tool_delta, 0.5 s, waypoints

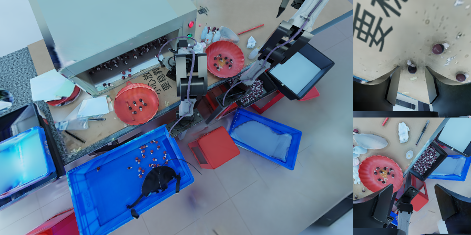R 492 482 583, 18 88 43, 92 0 -39, 87. L 25 779 441, -24 96 11, 44 1 90, 50. Camera 798, 0 97 26, 100 0 0

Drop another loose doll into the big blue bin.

R500500500500500500500 L501500497500501499501
